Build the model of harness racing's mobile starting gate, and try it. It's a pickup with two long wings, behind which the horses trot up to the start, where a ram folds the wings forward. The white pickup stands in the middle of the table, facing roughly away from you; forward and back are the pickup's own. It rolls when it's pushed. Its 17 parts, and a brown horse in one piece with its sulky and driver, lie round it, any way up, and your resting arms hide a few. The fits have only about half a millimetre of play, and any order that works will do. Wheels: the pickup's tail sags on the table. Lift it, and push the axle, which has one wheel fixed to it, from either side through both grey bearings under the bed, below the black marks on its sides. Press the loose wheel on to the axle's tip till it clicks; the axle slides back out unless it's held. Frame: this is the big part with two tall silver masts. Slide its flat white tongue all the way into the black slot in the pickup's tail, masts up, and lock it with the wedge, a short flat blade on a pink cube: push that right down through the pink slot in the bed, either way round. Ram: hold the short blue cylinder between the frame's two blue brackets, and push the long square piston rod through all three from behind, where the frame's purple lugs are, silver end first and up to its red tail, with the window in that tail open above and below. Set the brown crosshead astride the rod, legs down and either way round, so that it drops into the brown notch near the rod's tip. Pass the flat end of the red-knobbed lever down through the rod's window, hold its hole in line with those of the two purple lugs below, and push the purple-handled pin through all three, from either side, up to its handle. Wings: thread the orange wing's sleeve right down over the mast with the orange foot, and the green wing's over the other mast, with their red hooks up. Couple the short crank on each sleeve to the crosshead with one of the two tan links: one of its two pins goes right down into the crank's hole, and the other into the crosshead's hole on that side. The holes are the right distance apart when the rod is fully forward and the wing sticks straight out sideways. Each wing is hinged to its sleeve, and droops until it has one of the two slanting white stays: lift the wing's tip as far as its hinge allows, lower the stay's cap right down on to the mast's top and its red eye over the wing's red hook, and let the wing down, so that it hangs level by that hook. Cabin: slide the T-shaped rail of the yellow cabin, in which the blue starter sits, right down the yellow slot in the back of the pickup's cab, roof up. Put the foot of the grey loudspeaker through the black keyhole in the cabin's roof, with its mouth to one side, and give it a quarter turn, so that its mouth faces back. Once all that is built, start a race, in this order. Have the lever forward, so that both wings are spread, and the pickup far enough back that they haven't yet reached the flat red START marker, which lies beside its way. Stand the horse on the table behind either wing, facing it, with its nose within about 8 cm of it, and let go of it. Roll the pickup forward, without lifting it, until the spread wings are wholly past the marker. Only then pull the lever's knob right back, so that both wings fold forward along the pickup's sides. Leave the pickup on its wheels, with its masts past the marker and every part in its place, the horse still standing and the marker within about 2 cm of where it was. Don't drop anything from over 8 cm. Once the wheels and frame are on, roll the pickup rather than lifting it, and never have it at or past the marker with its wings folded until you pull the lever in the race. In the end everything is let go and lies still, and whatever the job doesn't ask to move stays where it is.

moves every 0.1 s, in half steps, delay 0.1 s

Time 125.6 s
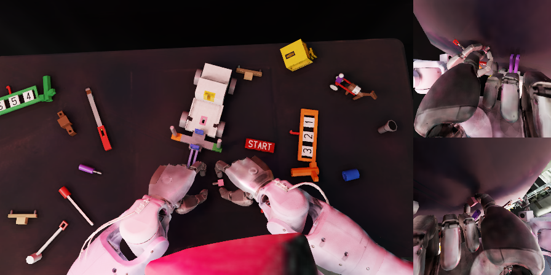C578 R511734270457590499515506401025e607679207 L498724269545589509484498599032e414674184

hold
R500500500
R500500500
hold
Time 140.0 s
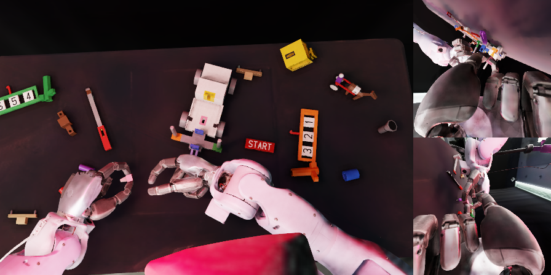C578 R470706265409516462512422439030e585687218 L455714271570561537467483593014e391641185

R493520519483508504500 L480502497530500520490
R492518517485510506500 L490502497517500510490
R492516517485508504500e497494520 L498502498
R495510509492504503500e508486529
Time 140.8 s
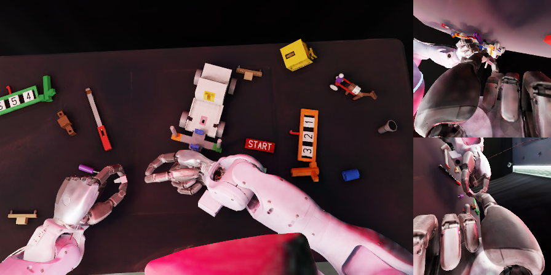C578 R467712271405504470511412454030e583685225 L452714271564561546470465589014e391642185

R489508507494504503500e504486531
R493508509494504501500
R491506505494502501500 Le504508488
R492504503 Le504508486
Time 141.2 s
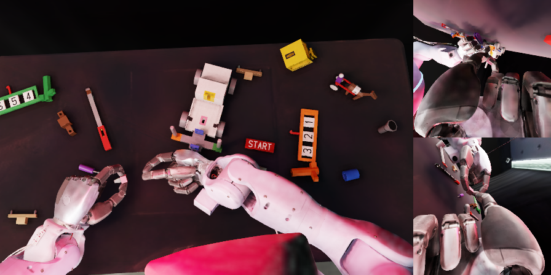C578 R465714272404501472511410458030e583684228 L452714271564561546470465589014e391642185

R490502501498502500500e501490520
R490502499e503488525
R494504501
R494502501498500502500
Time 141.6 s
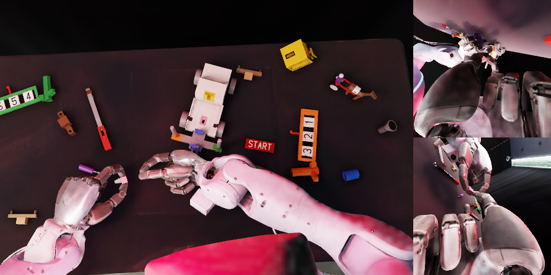C578 R463714272404500473511409459030e582683231 L452714271564561546470465589014e391643184

R492500501
R494500499e502490516
R494500499e503488521 Le504508486
R496502501498502500500 Le504510486
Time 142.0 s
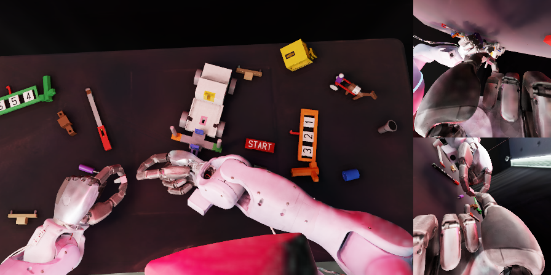C578 R462715272404499473512409460030e581682233 L452714271564561546470465589014e392643183

R494500499
R494500497
R492502499e498492514
R492502499e500490518
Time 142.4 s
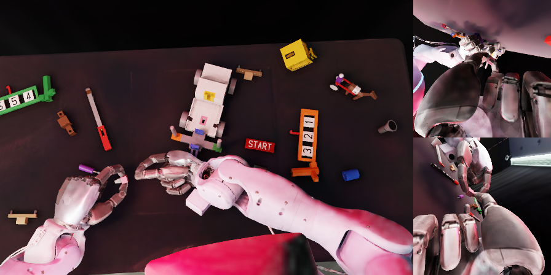C578 R460715272403499474512409461030e581682234 L452714271564561546470465589014e392644182

R494500499
R494500499
Le504508488
Le504508488
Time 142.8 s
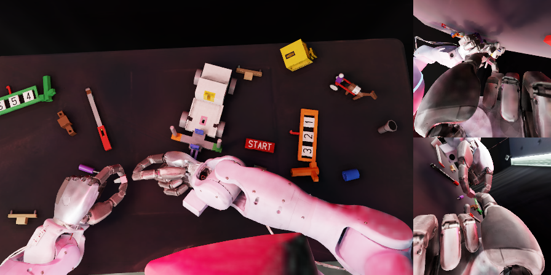C578 R459715272403499474512409461030e580681236 L452714271564561546470465589014e392644181

hold
hold
hold
hold
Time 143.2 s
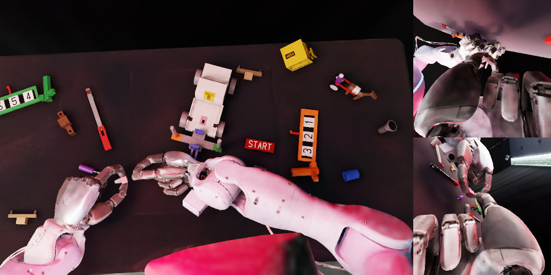C578 R459715272403499474512409461030e580680236 L452714271564561546470465589014e392645181

hold
hold
hold
R494500497
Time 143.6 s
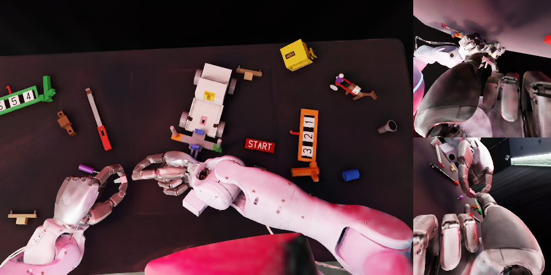C578 R459715272403499474512409461030e580681236 L452714271564561546470465589014e392645180

R488500496
R488500496
R490500497
R490500497
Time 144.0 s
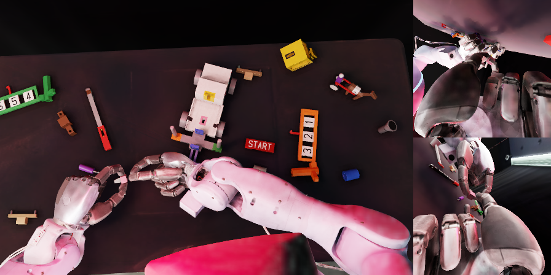C578 R457715271403499474512409461030e578681236 L452714271564561546470465589014e393645180

R490500497e496492516
R492500497e498490518
R496500499
R494500499
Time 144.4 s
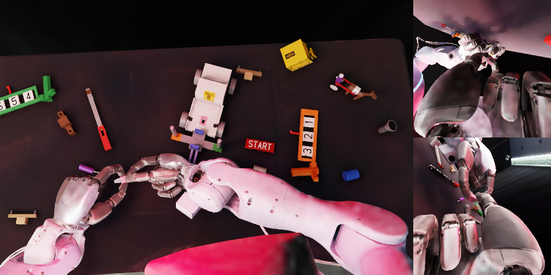C578 R455715270403499474512409461030e577680238 L452714271564561546470465589014e393645180

R494498499
R494498499
R492500497
R492500497
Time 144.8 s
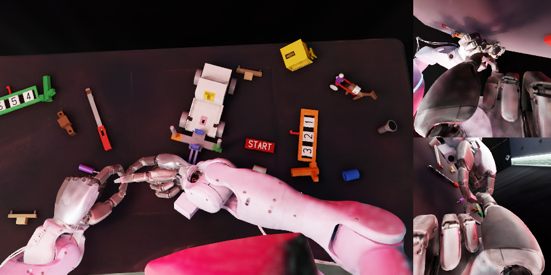C578 R454715270403499474512409461030e576680238 L452714271564561546470465589014e393645180

R492500499e497494510
R494500499e496492512
R496498499502500500493
R494500497500500500493
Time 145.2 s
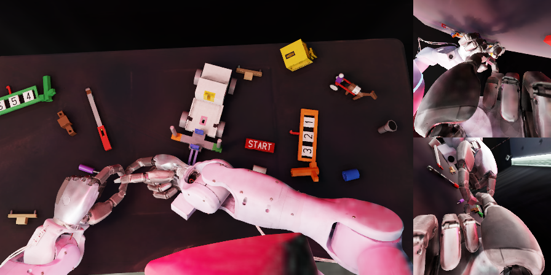C578 R453715270403499474512409461029e575679240 L452714271564561546470465589014e393645180

R494500497
R498500500500500500476
R500500500500500500476
R500500500500500500489
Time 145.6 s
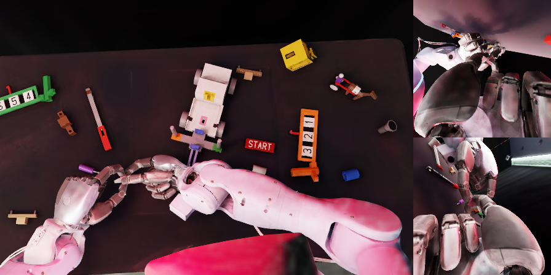C578 R452715270403499474512409461013e575679240 L452714271564561546470465589014e393645180

R500500500500500500489
R500500500500500500489
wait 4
L500500500500500500515
L500500500500500500515
L500498500500500500511
hold
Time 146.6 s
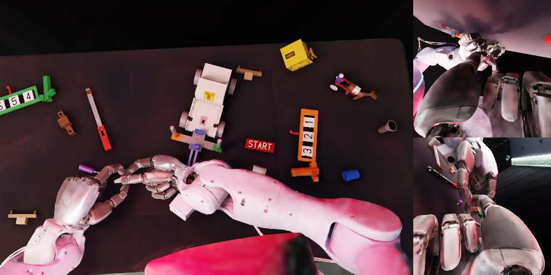C578 R452715270403499474512409461013e575679240 L452714271564561546470465589023e392645180

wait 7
L492492497
L487484492
L485480488
L483478488
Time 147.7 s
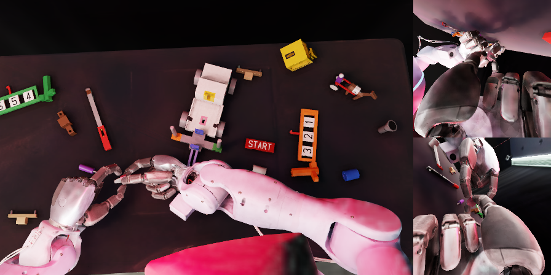C578 R452715270403499474512409461013e575679240 L450712270564561546470465589024e391642180

L483478490
L485482490
R514478504512488498490 L491456493
R529458508525478495490 L495426495
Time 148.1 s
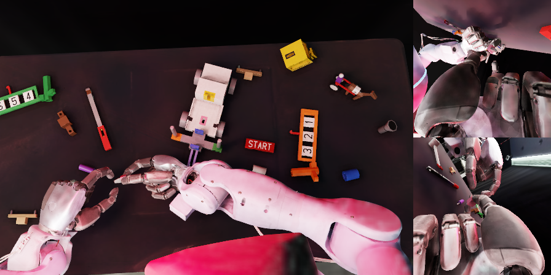C578 R452714270404500472512409459013e576678240 L447706267564561546470465589024e389635180

R527464510523482497490 L494454497
R520476505516488498490e520468529 L496490497
R516478502512490498490e518468529
R515476506512490498490
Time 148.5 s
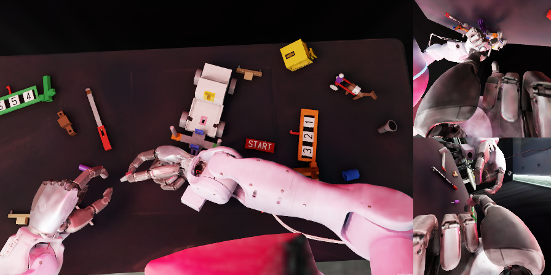C578 R457707271408507461516416448013e581672246 L446699267564561546470465589024e388626180

R512484504508492497490
R512484504510492497490
R514480504512488498490
R516476504514488498490
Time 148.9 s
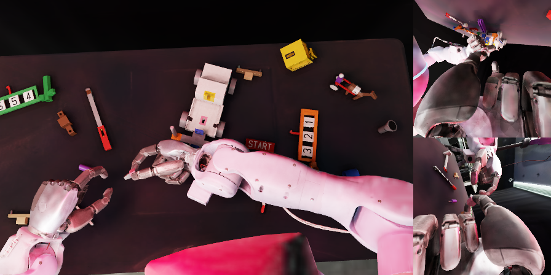C578 R460703272411512456518420443013e584667250 L446699267564561546470465589024e388626180

R516476504514488498490
R512486504508492499490e510472519
R512486504508492497490e510470519
R515480506515490496490
